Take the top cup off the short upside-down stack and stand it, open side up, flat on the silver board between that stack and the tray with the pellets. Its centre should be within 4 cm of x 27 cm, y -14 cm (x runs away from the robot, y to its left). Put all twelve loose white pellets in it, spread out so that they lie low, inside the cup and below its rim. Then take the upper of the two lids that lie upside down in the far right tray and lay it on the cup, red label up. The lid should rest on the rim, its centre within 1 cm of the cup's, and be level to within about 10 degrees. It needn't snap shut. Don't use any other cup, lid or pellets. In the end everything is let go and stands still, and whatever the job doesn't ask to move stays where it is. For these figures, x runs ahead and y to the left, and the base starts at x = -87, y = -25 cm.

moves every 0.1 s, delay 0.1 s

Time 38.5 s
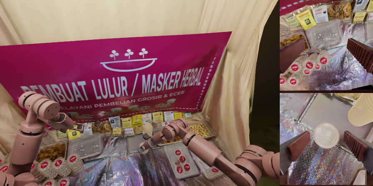C539 R504695357472590533576500565068e576610287 L413650353501595531600499498081e403618286 E500539

R500502499
R500502499
hold
hold
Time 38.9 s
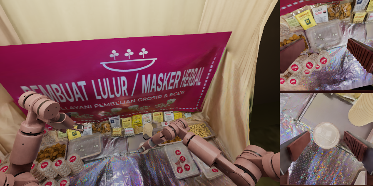C539 R504695357472590533576500565068e576610287 L413650353501595531600499498081e403618286 E500539

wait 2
R500500500499500500495
R500500500499500500495
R500500501500500500495
R500500500500500500495
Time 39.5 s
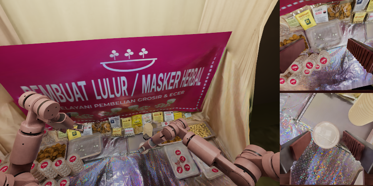C539 R504696357472590532576500565064e576610288 L413650353501595531600499498081e403618286 E500539

R500500500500500500495
R500500500500500500495
R500500500500500500495
R500500500500500500495
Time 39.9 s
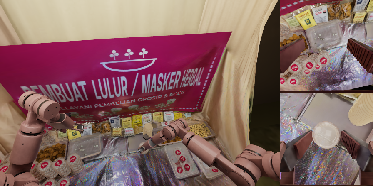C539 R504696357472590532576500565058e576610288 L413650353501595531600499498081e403618286 E500539

R500500500500500500495
R500500500500500500495
R500500500500500500495
R500500500500500500495
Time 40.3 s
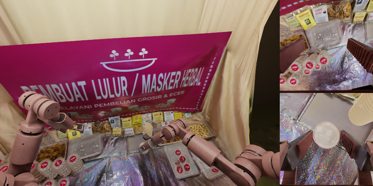C539 R504696357472590532576500565056e576610288 L413650353501595531600499498081e403618286 E500539

R500500500500500500507
hold
hold
hold
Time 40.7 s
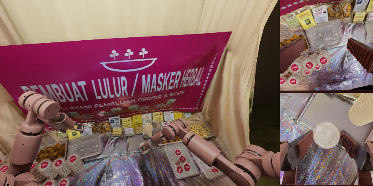C539 R504696357472590532576500565056e576610287 L413650353501595531600499498081e403618286 E500539

R500479500500500501500
R500458500500500503500
R499458501502501510500
R499465499503501515500
R501468497503501517500
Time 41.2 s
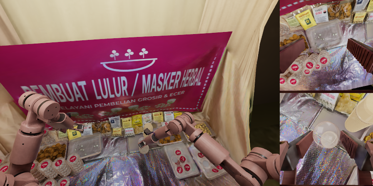C539 R503680357462586534575507565056e583613286 L413650353501595531600499498081e403618286 E500539

R501468497503501517500
R502469498503501517500
R501468498503501517500
R501469497503501517500
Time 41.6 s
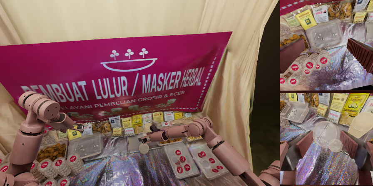C539 R502666356442572538572524565056e596619279 L413650353501595531600499498081e403618286 E500539

R500468497502501517500
R501468497502501517500
R501468498503501517500
R501469497502501517500
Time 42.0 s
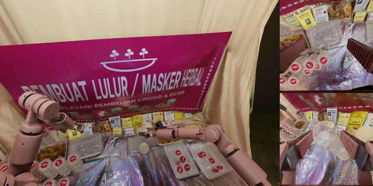C539 R502651355426552542564539566056e605622272 L413650353501595531600499498081e403618286 E500539

R501468497502501517500
R501468497502501517500
R500468497502501517500
R500468497502501517500
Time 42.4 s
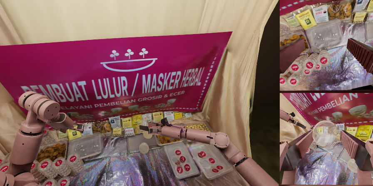C539 R502636354415529545553551567056e610624265 L413650353501595531600499498081e403618286 E500539

R500468497502501517500
R499468497502501517500
R499467497502501518500
R500467497502501518500
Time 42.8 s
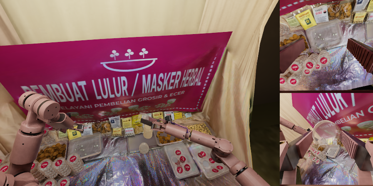C539 R502621353411505546540560570056e608625258 L413650353501595531600499498081e403618286 E500539

R500467498502502518500
R500481500500501510500
R500495500
R500500500
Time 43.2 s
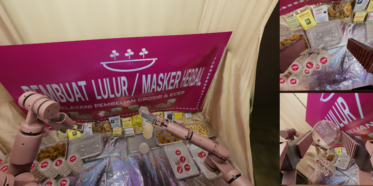C539 R502611352413487547529565571056e599626252 L413650353501595531600499498081e403618286 E500539

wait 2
L502502500e501500500
L507505501498499497500e503499501
L515510500495499493500e506497503
L524513501492499489500e508495505
